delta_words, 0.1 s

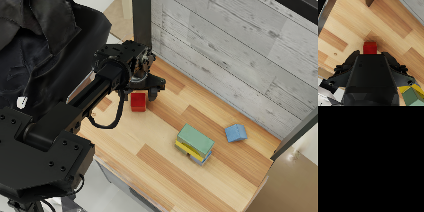R -39 704 296, 0 100 1, 100 0 1, 42. Camera 764, 0 93 36, 100 0 0

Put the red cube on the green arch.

R left 2 down 5 tipaway 0 open 1
